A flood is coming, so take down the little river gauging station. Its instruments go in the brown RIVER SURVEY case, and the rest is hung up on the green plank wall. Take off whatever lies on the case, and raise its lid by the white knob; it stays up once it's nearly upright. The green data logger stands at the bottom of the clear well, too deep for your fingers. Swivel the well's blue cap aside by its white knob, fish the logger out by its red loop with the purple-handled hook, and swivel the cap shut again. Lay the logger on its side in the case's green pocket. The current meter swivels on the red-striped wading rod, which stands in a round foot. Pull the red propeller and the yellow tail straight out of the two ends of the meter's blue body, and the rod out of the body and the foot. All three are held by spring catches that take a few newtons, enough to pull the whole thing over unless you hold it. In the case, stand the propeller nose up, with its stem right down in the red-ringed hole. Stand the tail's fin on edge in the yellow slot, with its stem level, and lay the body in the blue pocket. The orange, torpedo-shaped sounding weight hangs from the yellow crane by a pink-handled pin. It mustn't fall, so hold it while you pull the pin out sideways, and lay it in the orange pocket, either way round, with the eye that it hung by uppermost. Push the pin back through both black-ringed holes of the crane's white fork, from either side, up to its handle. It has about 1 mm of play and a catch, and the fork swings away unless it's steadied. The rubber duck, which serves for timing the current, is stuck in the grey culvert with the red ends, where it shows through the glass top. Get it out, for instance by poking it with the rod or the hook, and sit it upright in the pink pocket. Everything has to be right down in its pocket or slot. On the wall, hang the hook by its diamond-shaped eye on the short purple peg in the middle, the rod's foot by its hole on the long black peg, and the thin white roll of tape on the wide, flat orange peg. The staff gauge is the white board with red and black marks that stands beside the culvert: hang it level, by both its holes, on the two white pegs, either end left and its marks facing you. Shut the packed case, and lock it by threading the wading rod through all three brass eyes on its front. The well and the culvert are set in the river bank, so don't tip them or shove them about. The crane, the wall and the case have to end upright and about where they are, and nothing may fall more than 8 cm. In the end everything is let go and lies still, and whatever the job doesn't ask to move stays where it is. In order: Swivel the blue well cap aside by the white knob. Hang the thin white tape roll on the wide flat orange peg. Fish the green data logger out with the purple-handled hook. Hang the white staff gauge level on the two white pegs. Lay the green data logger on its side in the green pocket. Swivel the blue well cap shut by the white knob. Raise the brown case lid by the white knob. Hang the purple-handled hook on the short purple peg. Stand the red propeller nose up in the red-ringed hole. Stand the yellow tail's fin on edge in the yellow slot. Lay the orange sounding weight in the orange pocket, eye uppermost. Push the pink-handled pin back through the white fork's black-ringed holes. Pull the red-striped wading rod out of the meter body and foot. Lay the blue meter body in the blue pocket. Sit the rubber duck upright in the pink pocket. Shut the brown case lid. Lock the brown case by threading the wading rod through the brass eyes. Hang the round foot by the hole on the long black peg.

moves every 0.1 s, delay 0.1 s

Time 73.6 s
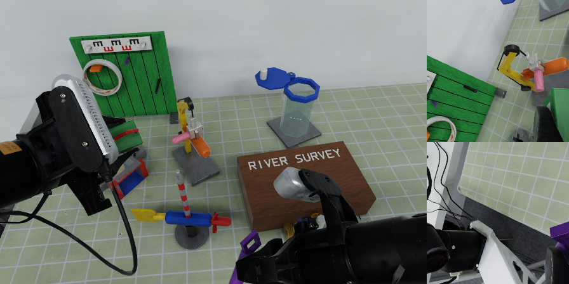C549 R505597285424564513565572523016 L466573322546552572537563431034

R503523524491519497490
R502523524492519497490
R502523524492518497490
R502522523492518497490
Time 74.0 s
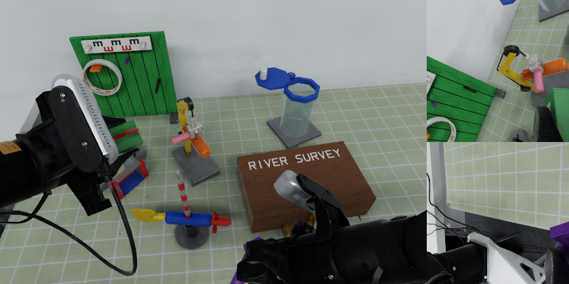C549 R505603286429569513569572497016 L466573322546552572537562431034

R502521523493517497490
R502518522495515497490
R502515522498512497490
R501509522503508498490
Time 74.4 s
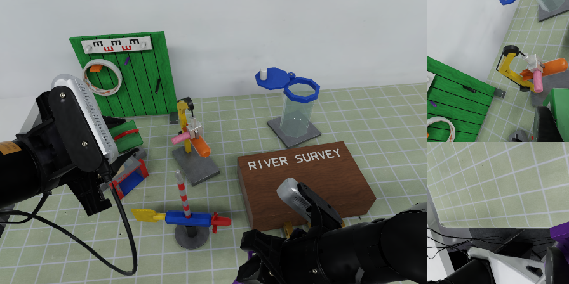C549 R506609286434574512569567472016 L466573322546552572537562431034

R500508521504507499490
R500507521503507499490
R499508521502507499490
R499509522502508499490
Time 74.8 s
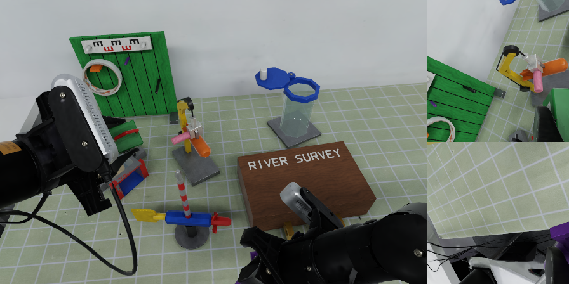C549 R506612286436576512567562460016 L466573322546552572537562431034

R499507521504506499490
R499504521506503499490
R499501521509501500490
R499500521510500500490
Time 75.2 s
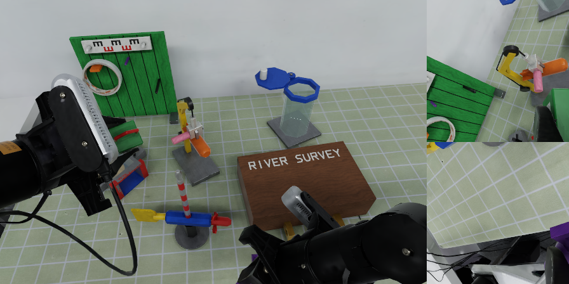C549 R506614287438578511565559452016 L466573322546552572537562431034

R499500520510500500490
R499500520510500500490
R498499518509500501490
R498498514507500501490
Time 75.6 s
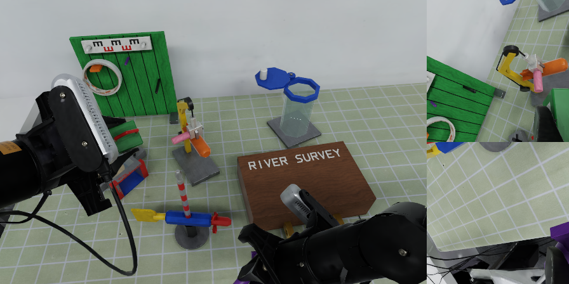C549 R506615288439578514566560455016 L466573322546552572537562431034

R499498509504500501490
R500498504
hold
hold
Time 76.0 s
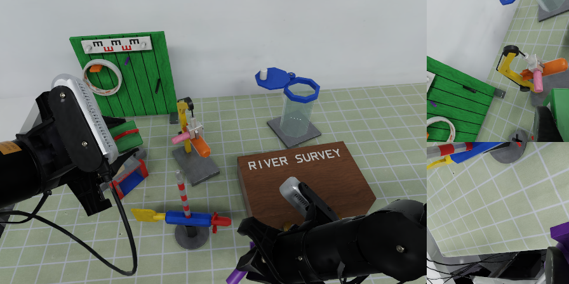C549 R506615291438577517566562458016 L466573322546552572537562431034

R500506500494506499490
R500512500488512499490
R501517500484517498490
R502519499482518497490
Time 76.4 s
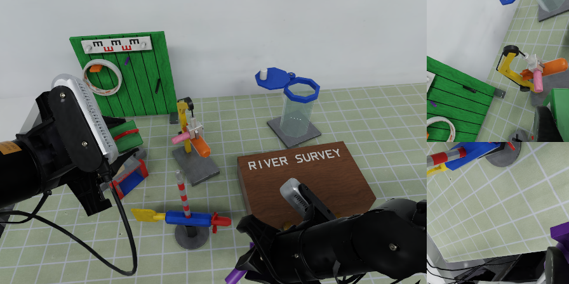C549 R506617292440578517563559450016 L466573322546552572537562431034

R501519498482518497490
R501519497481518496490
R502519496481518496490
R502518495481519496490
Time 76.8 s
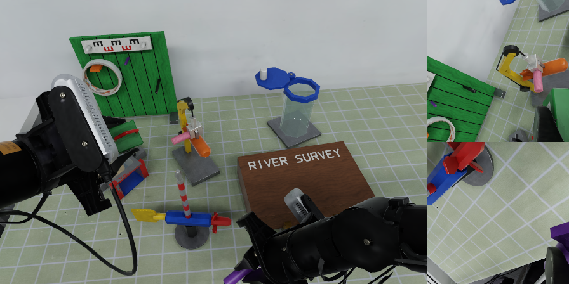C549 R506622292445582514552547428016 L466573322546552572537562431034

R502518495482519496490
R502517495482519496490
R502517494482519495490
R502517494482519495490
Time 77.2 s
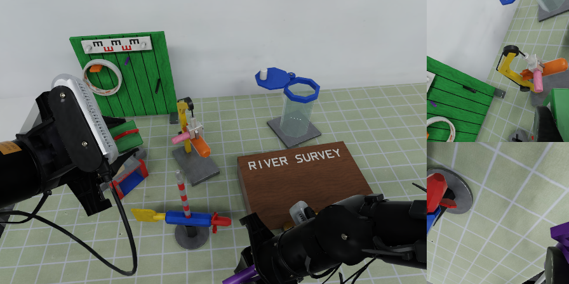C549 R505628292451587509534529410016 L466573322546552572537562431034

R502517494482520495490
R502517493482519495490
R502519493485516495490
R503521493488512496490
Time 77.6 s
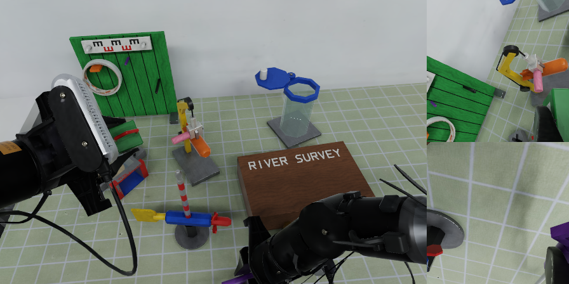C549 R505633292456589506518515403016 L466573322546552572537562431034

R503524493491508497490
R502525494494505499490
R503525494496502499490
R505525494497501498490
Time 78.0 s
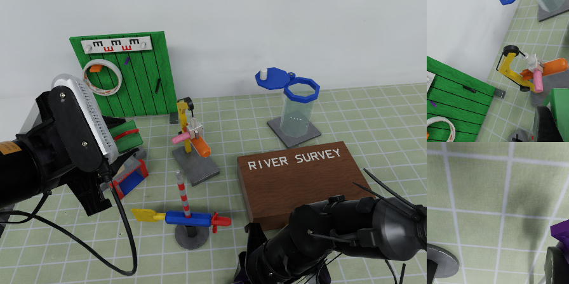C549 R504639291457590503510508401016 L466573322546552572537562431034

R507519493497501498490
R507513493497501498490
R507508493497501498490
R507507493497501498490
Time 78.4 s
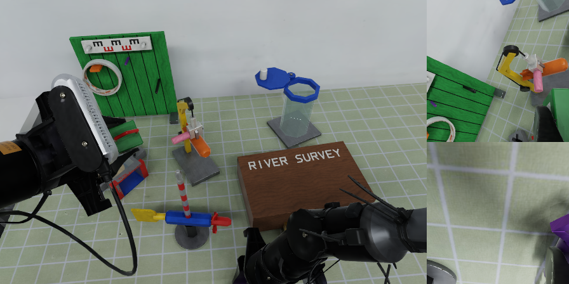C549 R504642291457590503510508401016 L466573322546552572537562431034

R508507493497501497515
R507507493497501497515
R506506494497501498512
R503502496
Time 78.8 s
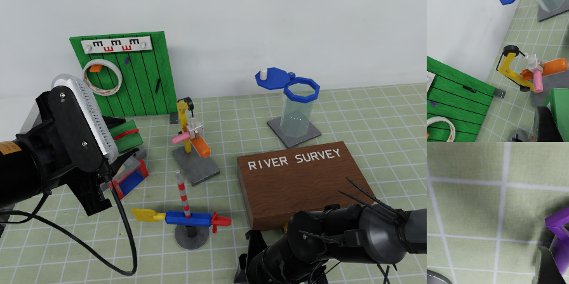C549 R505644290459591501509506401029 L466573322546552572537562431034

R501500498
hold
R499487500
R497474500501499501500
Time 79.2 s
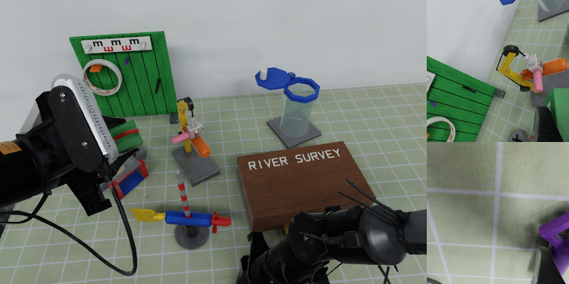C549 R506644290459591501509505401029 L466573322546552572537562431034

R499464506503497500500
R501459513506494500500
R505466525510490498509
R510474534514487496509
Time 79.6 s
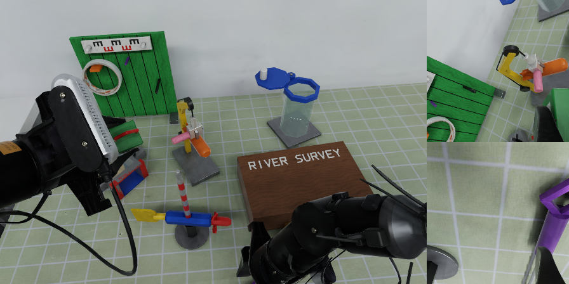C549 R507634293460592503513509401033 L466573322546552572537562431034

R512480540516484494500
R513482543518482493500
R513481544518482492500
R513482545518482491500
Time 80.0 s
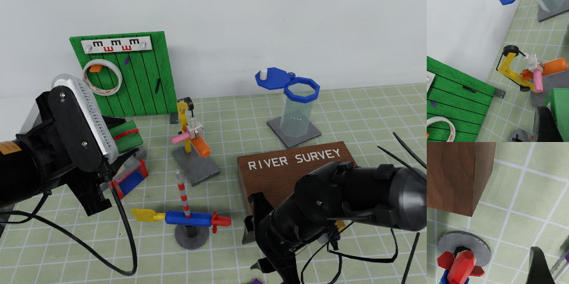C549 R511630305465593512531523408038 L466573322546552572537562431034

R508487531513487494500
R508488531513487493500
R508487535514486492500
R506489528511489493500
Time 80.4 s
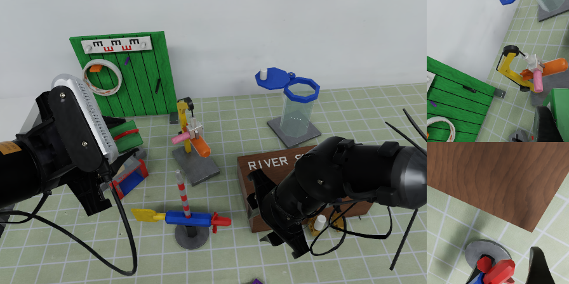C549 R515627314470594519544531415038 L466573322546552572537562431034

R506487532512488493500
R506486536514487491500
R505488529511489493500
R505487533513488492500
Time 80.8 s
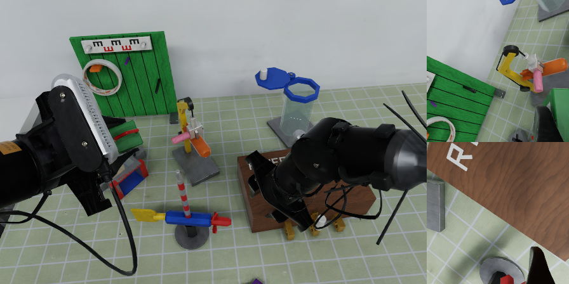C549 R517624324475593527556537426038 L466573322546552572537562431034

R506486537514487491500
R504488530512489493500
R505486533513489492500
R504484537514488490500
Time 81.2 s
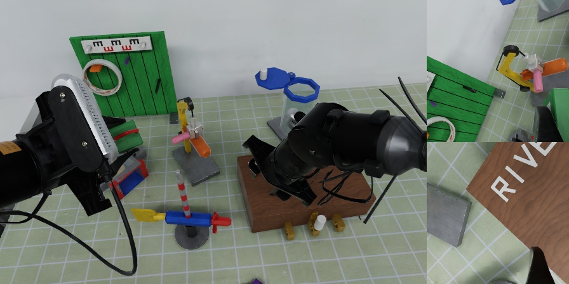C549 R519621334479591536568539438038 L466573322546552572537562431034

R503486532512490492500
R504485534513489491500
R505484538514488490500
R503485531512490492500
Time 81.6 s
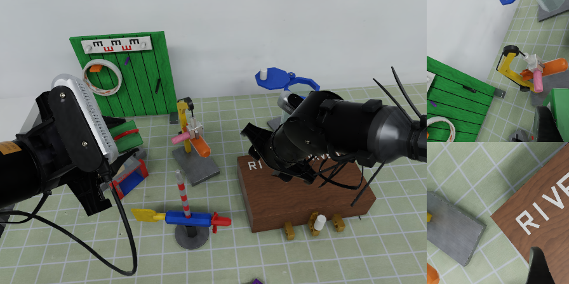C549 R521618344484588544578539451038 L466573322546552572537562431034

R503483534513489491500
R502481538515488490500
R501483532513490492500
R501481535514489491500
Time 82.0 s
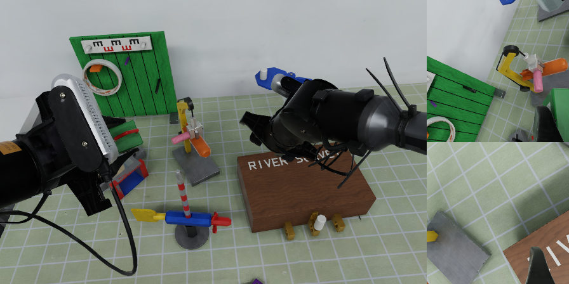C549 R523615354488584553587535465038 L466573322546552572537562431034

R501478539515488489500
R500481532512490492500
R500479534514489491500
R500477538515488489500
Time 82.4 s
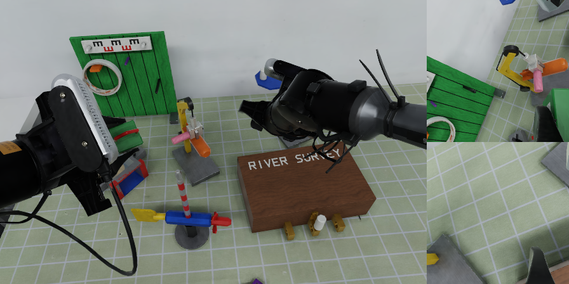C549 R524613362490580559592530476038 L466573322546552572537562431034

R499480531513490491500
R499477533514490490500
R499476534514490489500
R499478529512491491500
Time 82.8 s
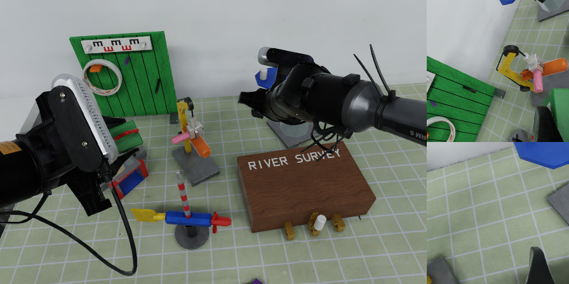C549 R525609371492574567597521488038 L466573322546552572537562431034

R499478527512491491500
R499479525511492492500
R498480525511492492500
R498481522510493493500
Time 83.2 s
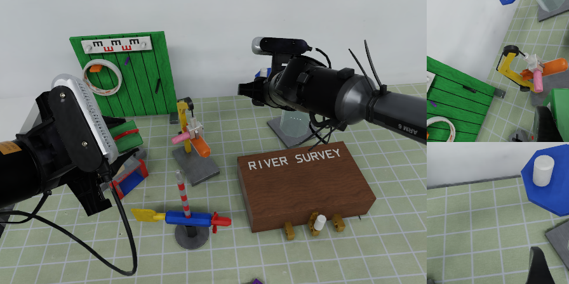C549 R525605379493568573599512498038 L466573322546552572537562431034

R498484516508495495500
R498484513507495496500
R498484512507496497500
R498484513507496497500
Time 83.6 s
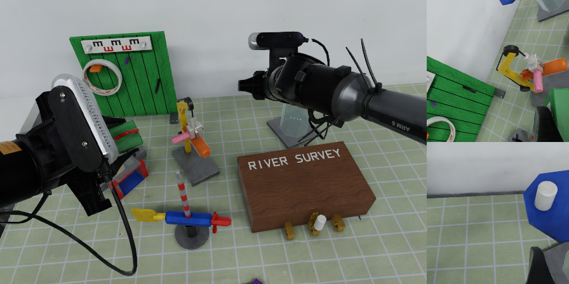C549 R526604383494564576600507503038 L466573322546552572537562431034

R498484513507496496500
R498484513507496496500
R497484512507496496500
R497486510505496498500
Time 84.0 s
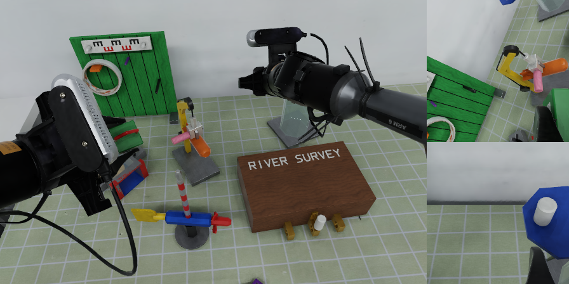C549 R526602386494561579600502506038 L466573322546552572537562431034

R497487507504497499500
R497488505504498500500
R497489504503499501500
R497489504503499501500
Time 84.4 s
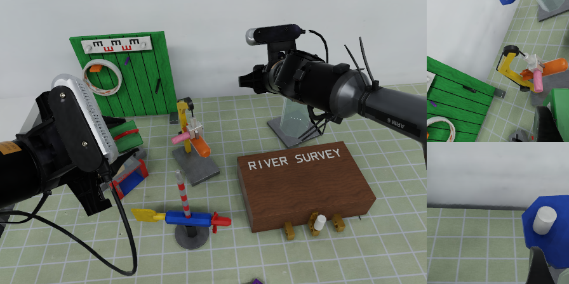C549 R526602387494560580600500507038 L466573322546552572537562431034

R497489503503498500500
R497491503
R498494502
R499495501
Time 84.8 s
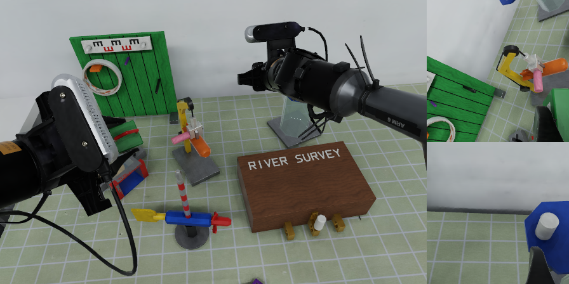C549 R525600388493559581600501508038 L466573322546552572537562431034

R500497500
R500498500
hold
hold
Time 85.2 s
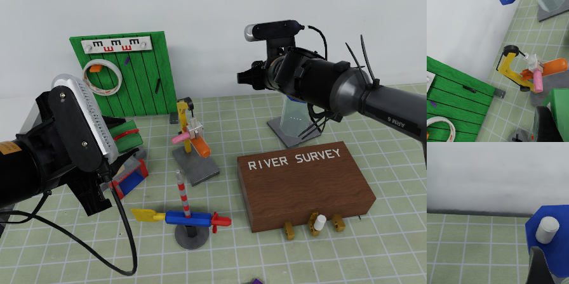C549 R525600388493559581600500509038 L466573322546552572537562431034

R500503506
R499508511
R498513518
R498520521
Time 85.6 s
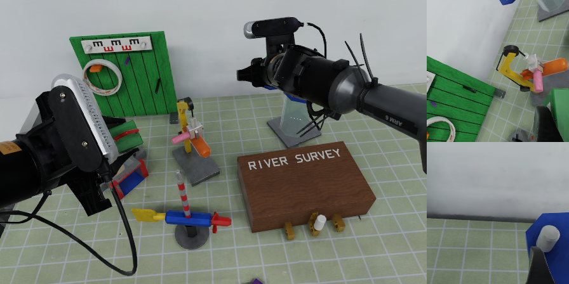C549 R525599391492557582600500509038 L466573322546552572537562431034

R499521520
R499520518
R499516514
R498513511
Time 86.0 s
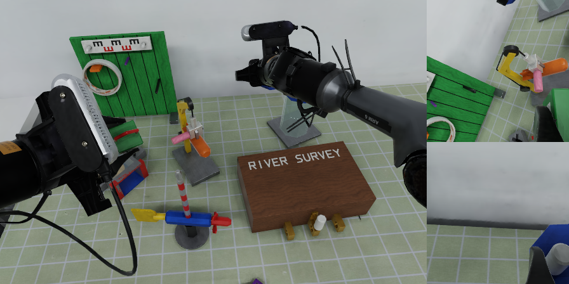C549 R525604397493557582600499509038 L466573322546552572537562431034

R498510506
R499507503
R500506501
R500506500
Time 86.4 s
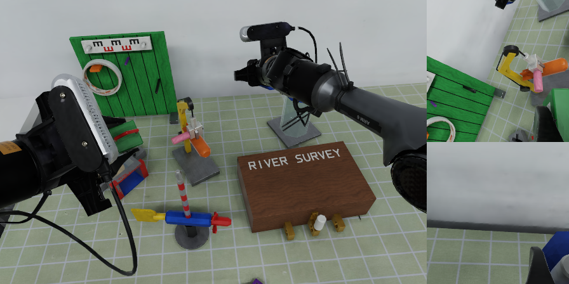C549 R524606399492557582600500510038 L466573322546552572537562431034

R501506500
R501506499
R501505499499501500462
R501504499499501500462
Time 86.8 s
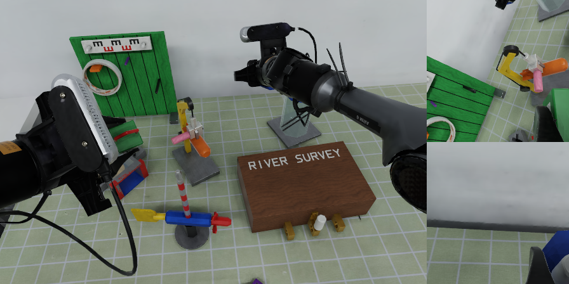C549 R524606399492558581600500510031 L466573322546552572537562431034

R500503499499501500477
R500503499499500500485
R500503499499500500485
R500502499499501500485
R500502499
R500502499
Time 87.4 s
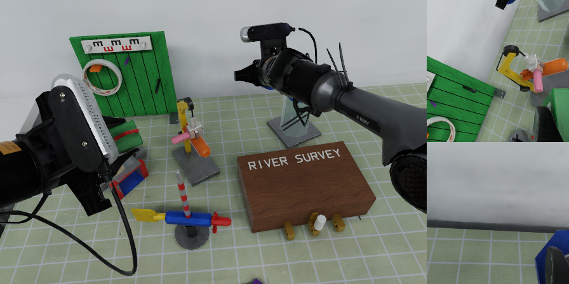C549 R524606399492558581600500509016 L466573322546552572537562431034

R500502495
R500501491500500500490
R502502486
R504502483
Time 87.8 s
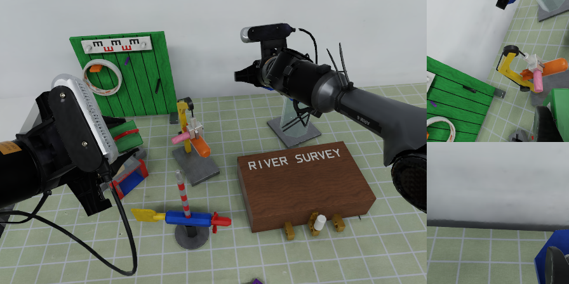C549 R525606398493558581600500509016 L466573322546552572537562431034

R506502483
R507502483
R510502485
R513502486
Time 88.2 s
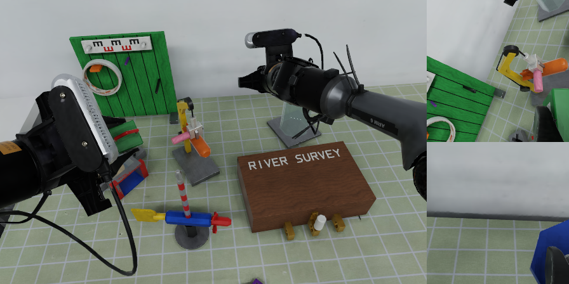C549 R527606392493558581600500508016 L466573322546552572537562431034

R513502486
R512502487
R514502488
R514502489
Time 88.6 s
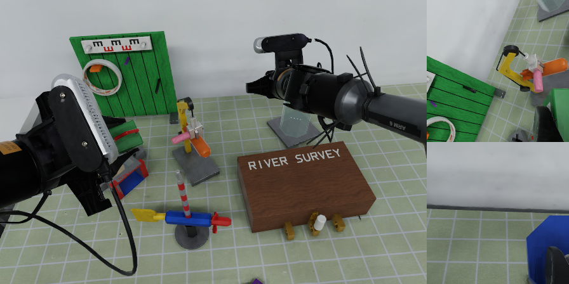C549 R530606389493558581600500508016 L466573322546552572537562431034

R516502490
R516501492
R517502493
R518502494
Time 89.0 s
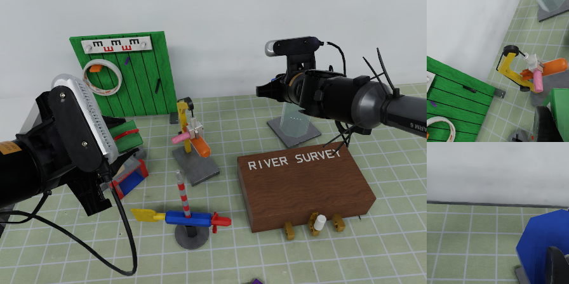C549 R535606386493558581600500508016 L466573322546552572537562431034

R519502496
R519502497
R519502499
R520502500
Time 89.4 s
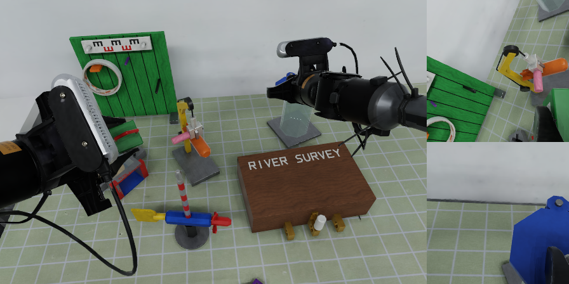C549 R540606385492557581600500509016 L466573322546552572537562431034

R520502502
R519502504
R515502504
R510502504
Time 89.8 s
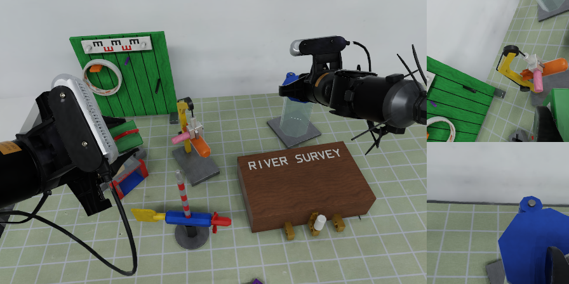C549 R546606386493557582600501508016 L466573322546552572537562431034

R504502502
R502502500
R500502499
R500502499
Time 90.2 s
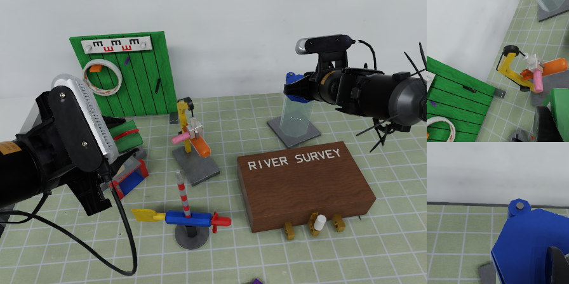C549 R548606387493557582600501508016 L466573322546552572537562431034

R500502499
R500502499
R499502499499499500523
R499502499499499500523
R499502499499500500518
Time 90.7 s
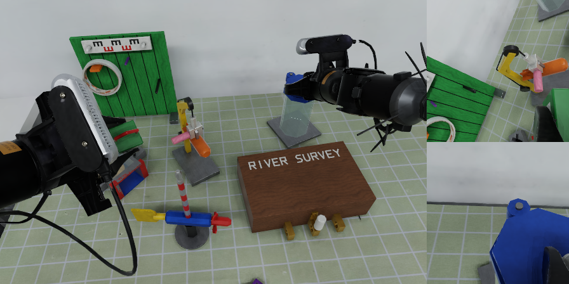C549 R548607386492558581600501508036 L466573322546552572537562431034

hold
hold
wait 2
R499488494
R499479488500500499500
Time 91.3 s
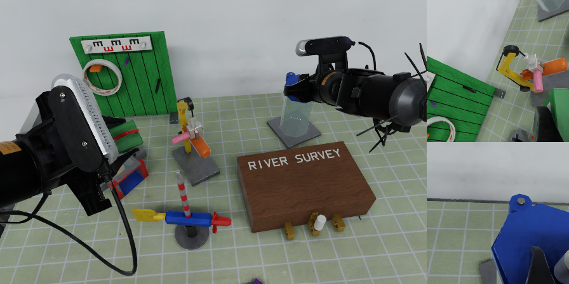C549 R548607386492559581600501509038 L466573322546552572537562431034

R498478474497500499500
R498481463495500499500
R497489468495500499500
R497499466494500499500
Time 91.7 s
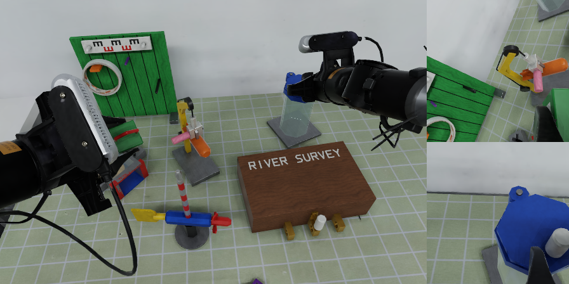C549 R548602377494562578600500508038 L466573322546552572537562431034

R496505463493499498500
R496509457492499498500
R497505469494500499500
R497505469494500499500
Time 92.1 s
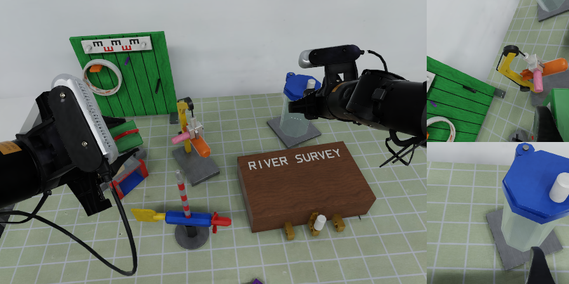C549 R547605367494568573600499509038 L466573322546552572537562431034

R497506465493500499500
R497509458492499499500
R497506468494500499500
R498506468494500499500
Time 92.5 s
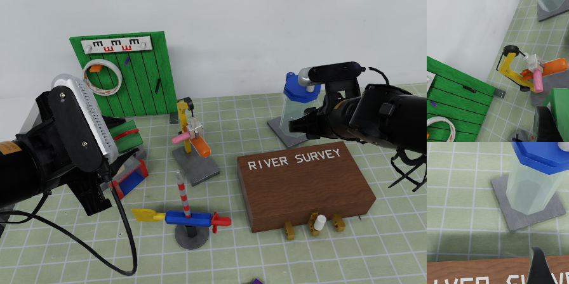C549 R546608355495575566600499509038 L466573322546552572537562431034

R498507464494499499500
R498510458492499499500
R499507468494499500500
R499507468494500500500
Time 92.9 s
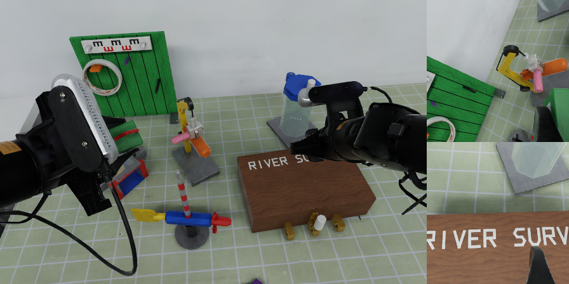C549 R545611344495580560599499510038 L466573322546552572537562431034

R499508464493499500500
R498511458492499499500
R499508468494499499500
R500508468493499499500
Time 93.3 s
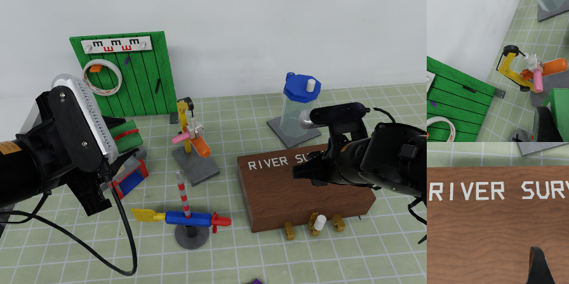C549 R544614334495584554599499512038 L466573322546552572537562431034

R500508467493500500500
R500509465493499500500
R500508468494499500500
R500505479496500500500
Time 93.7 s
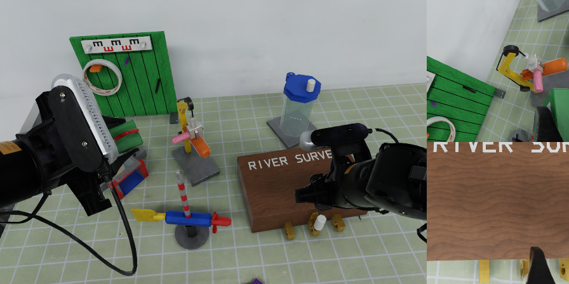C549 R544617324494588548599499513038 L466573322546552572537562431034

R500503483497500500500
R501503485497500500500
R501503485
R501502486497500500500
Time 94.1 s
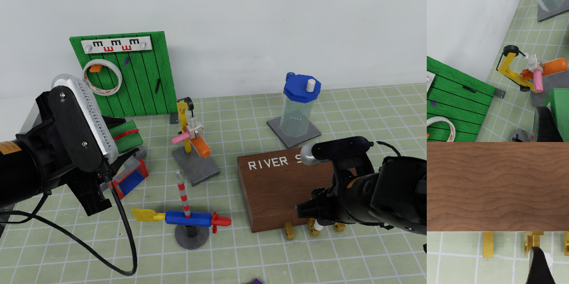C549 R544619318494590544599499514038 L466573322546552572537562431034

R501502488
R501502489
R501502489498500500500
R501501489
